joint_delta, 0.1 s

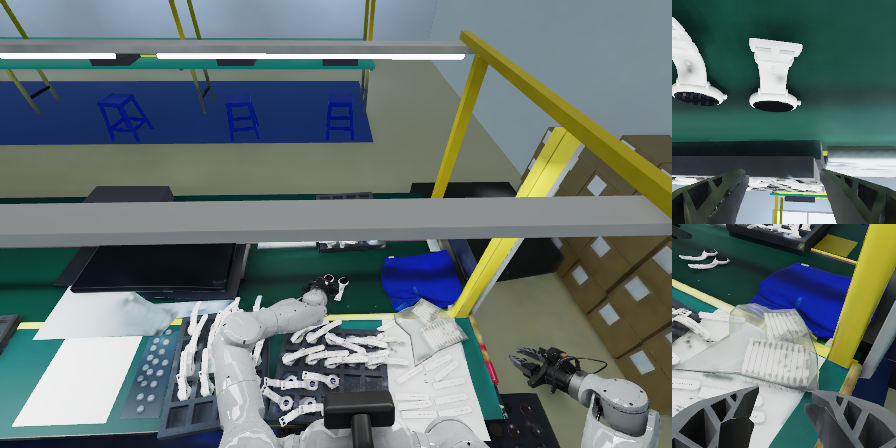R joints -146 -46 170 -101 33 26 78, 257 -511 273, 72 39 -57, 49 -87 3, 32. L joints 4 -69 34 -72 60 8 -33, 658 67 89, 82 -13 -56, 14 99 -4, 40. Camera -82 51 1178, 71 -3 -71, -3 -100 1

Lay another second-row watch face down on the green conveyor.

R500500500500500500500499 L445533496417413499433501
